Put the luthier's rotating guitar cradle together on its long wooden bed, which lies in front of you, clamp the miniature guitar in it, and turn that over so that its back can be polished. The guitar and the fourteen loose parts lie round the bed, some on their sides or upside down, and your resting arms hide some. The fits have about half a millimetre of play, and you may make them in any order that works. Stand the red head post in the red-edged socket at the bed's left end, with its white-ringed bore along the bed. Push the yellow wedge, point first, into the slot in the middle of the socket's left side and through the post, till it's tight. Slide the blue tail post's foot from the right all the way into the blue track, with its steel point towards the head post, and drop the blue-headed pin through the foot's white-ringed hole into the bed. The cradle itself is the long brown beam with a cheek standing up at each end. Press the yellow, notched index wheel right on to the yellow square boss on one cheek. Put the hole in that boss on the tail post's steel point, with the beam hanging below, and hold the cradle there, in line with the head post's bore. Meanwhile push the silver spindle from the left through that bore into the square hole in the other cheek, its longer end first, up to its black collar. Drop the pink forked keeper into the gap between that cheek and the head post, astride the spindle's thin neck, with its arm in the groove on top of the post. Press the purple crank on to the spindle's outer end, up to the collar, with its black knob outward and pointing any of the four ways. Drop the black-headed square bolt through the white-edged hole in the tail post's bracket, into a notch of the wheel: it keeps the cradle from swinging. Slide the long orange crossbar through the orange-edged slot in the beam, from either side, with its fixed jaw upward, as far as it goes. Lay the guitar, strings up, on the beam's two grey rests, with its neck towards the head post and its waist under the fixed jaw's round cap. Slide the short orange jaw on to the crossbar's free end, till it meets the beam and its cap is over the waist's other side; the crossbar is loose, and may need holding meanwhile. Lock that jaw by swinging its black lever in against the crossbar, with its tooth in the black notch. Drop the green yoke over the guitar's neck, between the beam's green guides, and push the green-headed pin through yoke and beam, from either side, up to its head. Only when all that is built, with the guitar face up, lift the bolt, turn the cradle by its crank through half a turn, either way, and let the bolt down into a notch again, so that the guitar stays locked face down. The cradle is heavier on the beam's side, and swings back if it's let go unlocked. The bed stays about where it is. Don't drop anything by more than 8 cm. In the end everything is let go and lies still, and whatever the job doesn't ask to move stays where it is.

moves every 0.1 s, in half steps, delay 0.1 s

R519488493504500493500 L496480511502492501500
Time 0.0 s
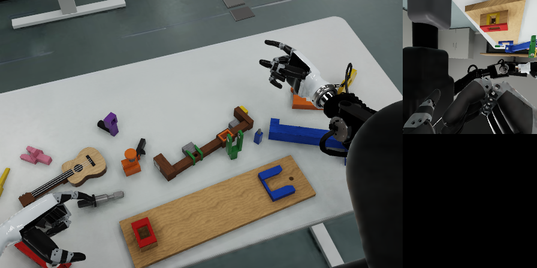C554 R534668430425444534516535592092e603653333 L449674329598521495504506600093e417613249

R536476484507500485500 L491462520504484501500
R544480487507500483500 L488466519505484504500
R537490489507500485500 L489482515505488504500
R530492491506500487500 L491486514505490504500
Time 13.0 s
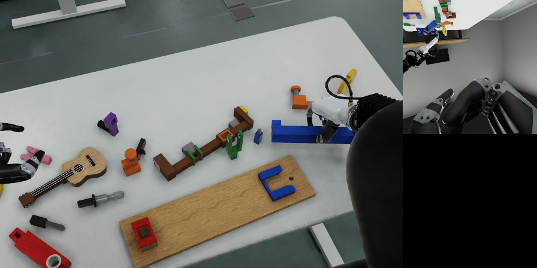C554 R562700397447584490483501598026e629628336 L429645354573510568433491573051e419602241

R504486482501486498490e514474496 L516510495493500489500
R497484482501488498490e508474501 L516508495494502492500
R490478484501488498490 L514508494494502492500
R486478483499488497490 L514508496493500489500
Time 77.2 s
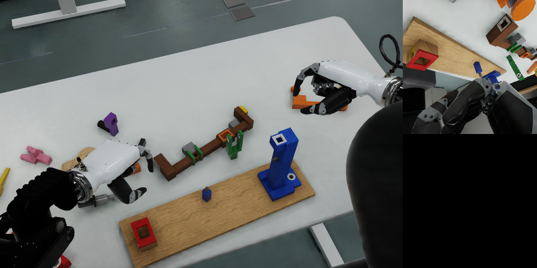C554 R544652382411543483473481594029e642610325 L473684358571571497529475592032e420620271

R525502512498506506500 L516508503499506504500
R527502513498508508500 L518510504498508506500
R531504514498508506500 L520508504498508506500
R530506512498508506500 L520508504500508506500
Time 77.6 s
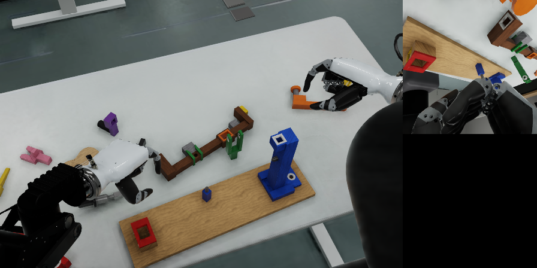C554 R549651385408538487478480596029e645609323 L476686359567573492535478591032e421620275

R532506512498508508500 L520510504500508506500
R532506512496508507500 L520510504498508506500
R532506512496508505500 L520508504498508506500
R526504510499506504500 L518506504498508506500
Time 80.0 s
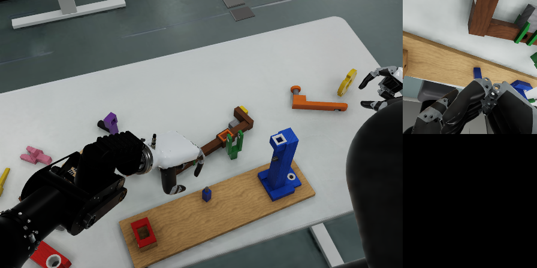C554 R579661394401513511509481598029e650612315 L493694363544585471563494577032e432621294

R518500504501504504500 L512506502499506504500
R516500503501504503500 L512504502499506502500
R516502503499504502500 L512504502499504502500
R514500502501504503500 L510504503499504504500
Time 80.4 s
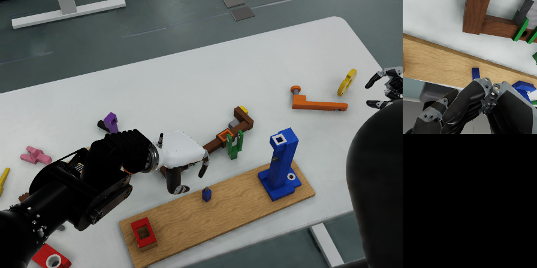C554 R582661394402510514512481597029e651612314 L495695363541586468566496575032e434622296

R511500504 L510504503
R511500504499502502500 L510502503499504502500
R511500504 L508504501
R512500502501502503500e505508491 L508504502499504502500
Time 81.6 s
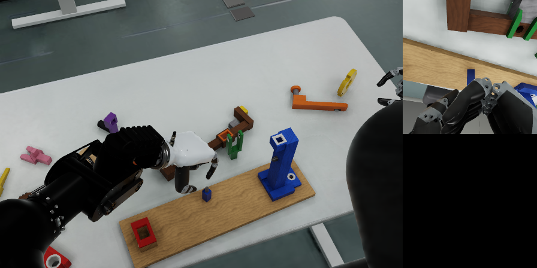C554 R588661396402505519517481597029e652613312 L499697364536586464571500571032e438622300

hold
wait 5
L503504499
L503508497
L503510497
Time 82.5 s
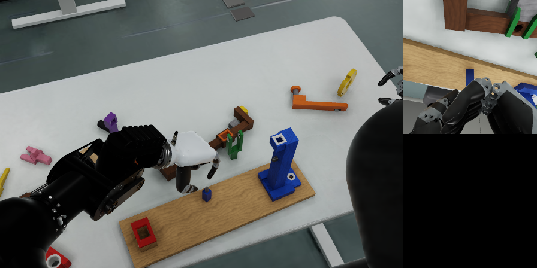C554 R588661396402505519517481597029e652613312 L499698364535587464571500570032e439622300

L503510497
L503510497
L503510497
L503510497
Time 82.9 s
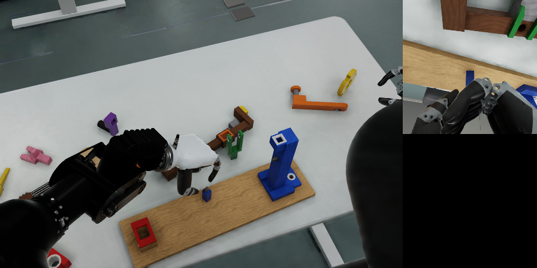C554 R588661396402505519517481597029e652613312 L500699363535587464571500570032e439623300

L503510497
L503510497
L503510497
L503510497
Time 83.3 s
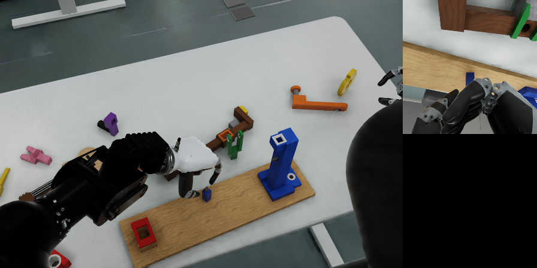C554 R588661396402505519517481597029e652613312 L500701362535587464571500570032e439624300

L503510497
L503512499
L503512499
L503510497
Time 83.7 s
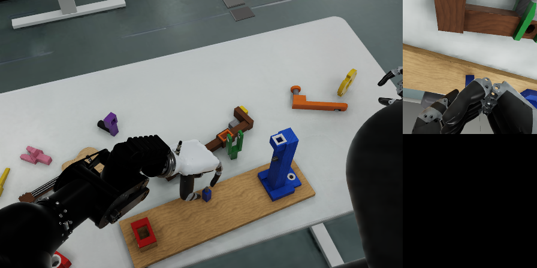C554 R588661396402505519517481597029e652613312 L501703362535587464571500570032e440625300

L503510497
L503510497
L503510497499498502500
L501506498
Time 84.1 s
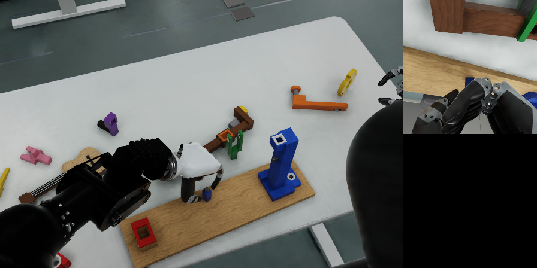C554 R588661396402505519517481597029e652613312 L501705362535587464571500570032e440626300

L503502497
hold
hold
L501502498498500499470
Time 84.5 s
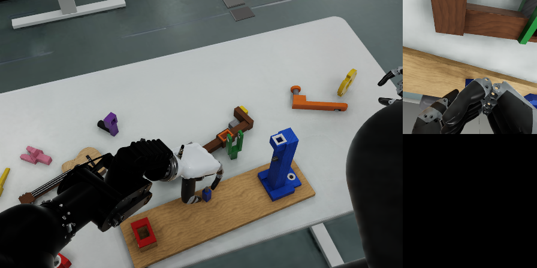C554 R588661396402505519517481597029e652613312 L501705362535587465571501571032e440626300

L501502498498500499470
L500500500500500500491
L500500500500500500491
L500500500500500500491
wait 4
R493502489497500503506 L499490497502498494491
R487504481494498506506 L498478493506496489491
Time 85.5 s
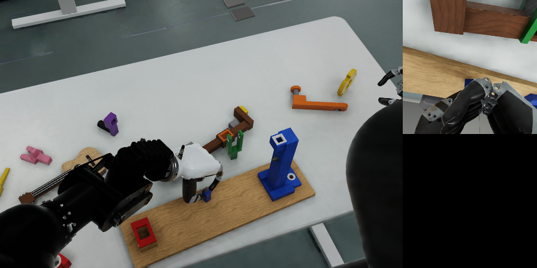C554 R588661396402505519517481597030e652613312 L501705361535586464571500571013e440626300

R483506476494496506505 L492474491506496489491
R483506476494494506500 L490478493505496491491
R485504474494494506500 L493484496505494491491
R488500473494494506500 L495488496503494490491
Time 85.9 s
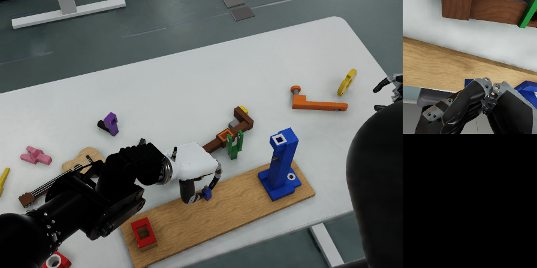C554 R585662391401500515515487598032e652613311 L501700360543585469568492573013e435626296

R488498471492494506500 L495492496503494490491
R488498473492496506500 L495492496503494490491
R488498473492496506500 L495492494503494490490
R486500470491494508500 L497492497503494490490
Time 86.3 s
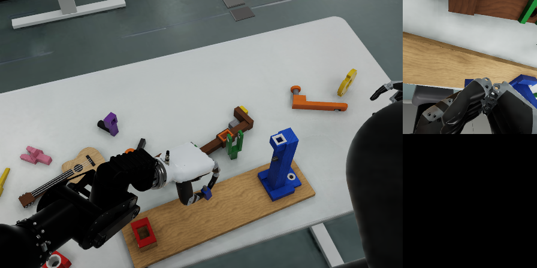C554 R582662386401497512512493599032e653611310 L501698359550582473565485575013e433627293

R490500478494496506500 L497494497502496492490
R488500479494496505500 L497494497502496492490
R485498474494494506500 L497492497503494490490
R486498472491494508500 L497492497504494489490
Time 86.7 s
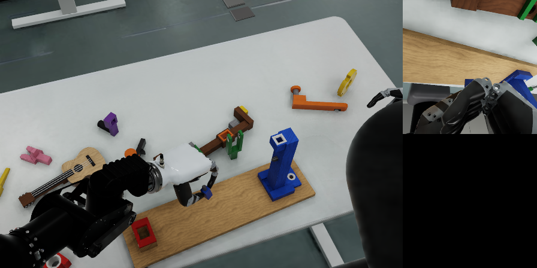C554 R580661382401493509510497600032e653610309 L501697359555580476562480576013e431628291

R485500474491494508500 L495492496504494489490
R485498474491494508500 L495492494503494490490
R485498474491494508500 L497494497501494490490
R483498474491492508500 L496490499502494488490
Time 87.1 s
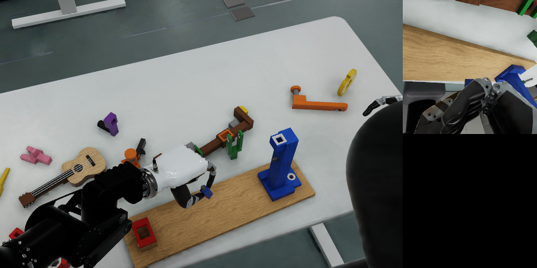C554 R577661377401488506505504600032e653609308 L501695358562576480557474578013e430629288

R481500475489492507500 L494486498504494489490
R483500476489492507500 L495486496504492489490
R483500476491492508500e504508493 L497486497504494489490
R483500476491494508500e504508493 L497486497504494489490
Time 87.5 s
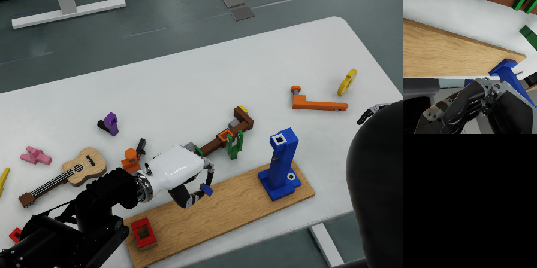C554 R573659372402482500498510599032e654609308 L501692358570570485551466580013e428631285

R488510477490496505500 L496488499502496492490
R485504481490494505500 L496488499502496492490
R479498481489494509500 L496482501504494489490
R478498478489494509500 L496482499504494487490
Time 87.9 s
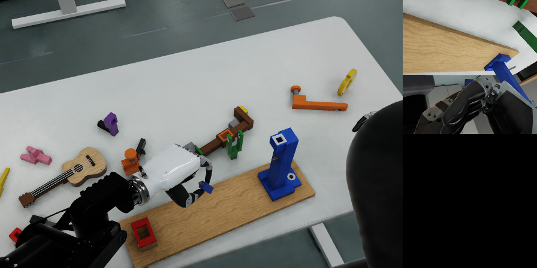C554 R570661368403478499495518598032e654611307 L501689358575565489545461580013e427632282

R476498478491492510500 L495482496504494487490
R478498478491492510500 L497482497504494487490
R478500478489494509500 L494482498504494489490
R476500478487494508500 L494482498504494489490
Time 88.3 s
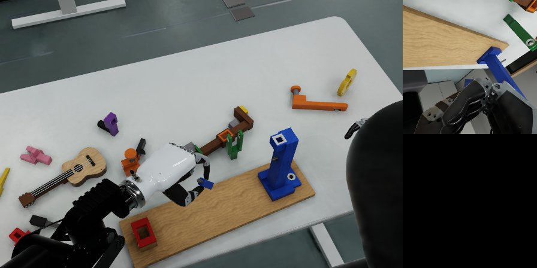C554 R566661364404472496489525596032e654612308 L500685358582558494538455581013e426633279

R473500479486494510500 L494482498504494487490
R475498479488494511500 L494484498504494487490
R477498480491494510500 L494486498504494489490
R476500482489494507500 L497484497504494489490
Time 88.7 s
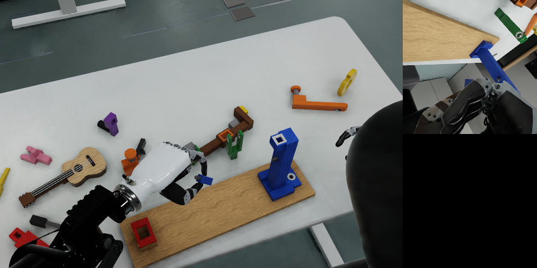C554 R562661360406466495484531594032e653614309 L499681358586551499531449580013e425634277

R474502481487494508500 L497484497504494487490
R472498483489492509500 L495484496504494487490e499522477
R472498483489492509500 L495486496504494489490e500524475
R474498483489494509500e500524500 L499492491502494488490
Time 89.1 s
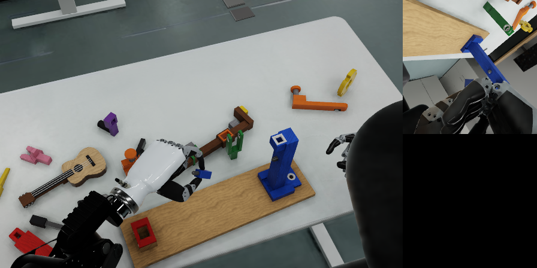C554 R557661357408460494478538590032e653616310 L499677358590543505523444580013e425637274

R472498483489494507500e498526499 L500488494504494489490
R473504481487494506500 L500486494504494489490
R472502483487494506500 L499484496504494489490
R471500485487494506500 L499484496504494489490e506524475
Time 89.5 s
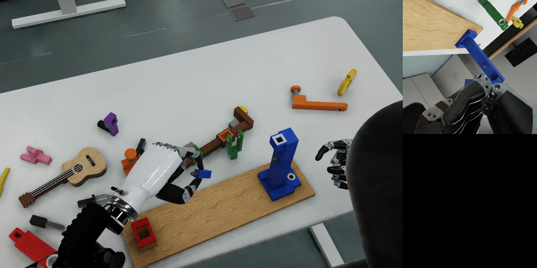C554 R551662354411455495472545585032e652621311 L498674357593534510513440579013e426640270

R469498484489492507500 L499484496504494489490e507528471
R475496488492494506500 L503498490499496489490
R476498490492494504500 L502494492501496492490
R473498487490494505500 L501484496503494490490
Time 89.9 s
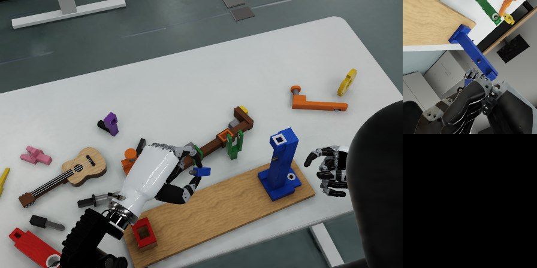C554 R546662351412452494467550580032e651625313 L498671356595528515506438578013e427644266

R470498488489494507500 L501482496504494489490e510526476
R471498486490492505500 L499484496504494489490e514532471
R471498486490492505500 L503494490500494487490
R474498490492494506500 L504490493501496490490
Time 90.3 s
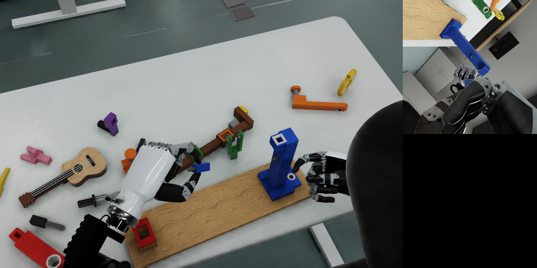C554 R541662349415448494462555574032e649628315 L498668356596520520498435576013e428648262

R473498492490494505500 L503484497504496489490
R471498491489494507500 L501482498504494489490e518530476
R470494490489494509500 L501482496504494489490e524534472
R468496490487494508500 L505490491500494485490
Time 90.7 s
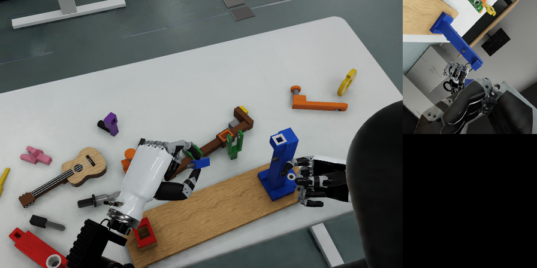C554 R536662348417445495457558569032e646632317 L497664356596513524491433574013e430651259

R468496490489496507500 L504486493502494486490
R478496491494496506500 L503488497503496490490
R478496495492496506500 L503488499503496490490e526530479
R473496498489496507500 L501482498504494489490e533536475
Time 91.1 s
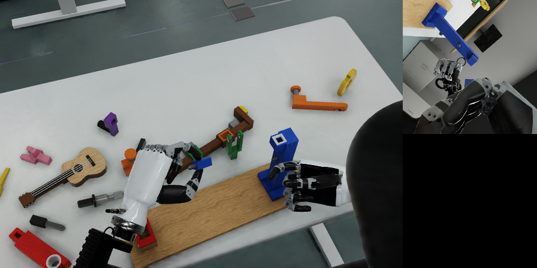C554 R531661346420441497453561564032e643636319 L497661355596506527483433572013e433655256

R468494494489496509500 L509490492501494484490
R468494494489496509500 L506486495503494484490
R468494494489496509500 L503482497504494487490
R470498503489496509500 L503482497506496489490e536528480
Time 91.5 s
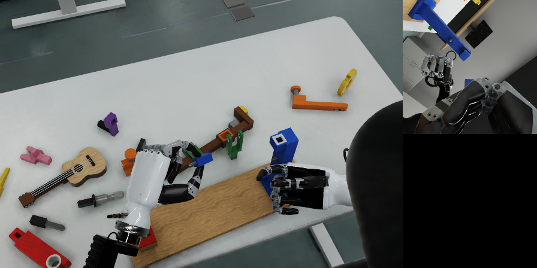C554 R525661345423436500448563557032e640640321 L498658354595496532474433570013e438660252

R470500507489496507500 L503484497504496489490e543532476
R471500512489498507500 L509492492500496485490
R470500509489498507500 L506488494504494487490
R472500510491496508500 L503486497506494489490
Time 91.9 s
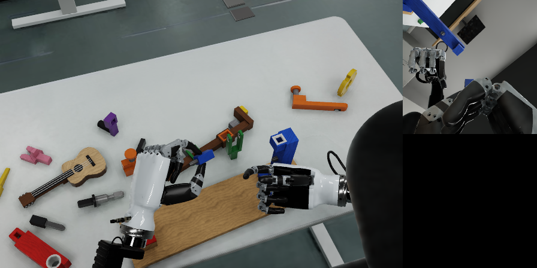C554 R519662348426433505444566550032e634645324 L498655354593486535465434566013e445665249

R474500509491496508500 L503488497503496490490e539522483
R481500507494498505500 L503490497502498492490e539520483
R484496505 L506498495500500494490
R482494509497500501500
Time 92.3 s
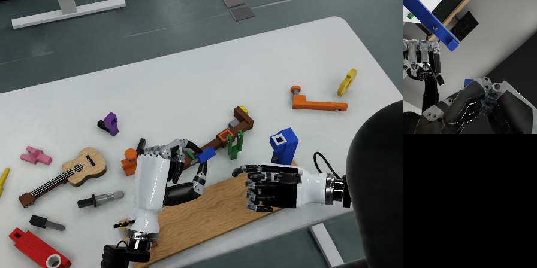C554 R515662349428430507441566546032e630648325 L499653353591481536461434564013e450668247

R482494509
R485496508497500501500 Le517508493
R485496508 Le519508492
R485496508497500501500
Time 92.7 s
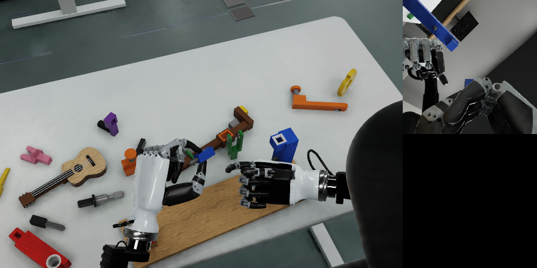C554 R513661351429430509440566545032e628648326 L499653353591482536461434564013e452669246

R487496506
R490498505497500501500
R490498505
R490496505
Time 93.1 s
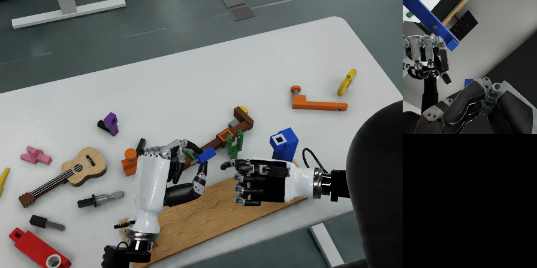C554 R511661352429430510440567544033e626649327 L499653353591481536461434564013e453669246

R490496505498500499500
R490496505
R490496505497500501500
R490498505
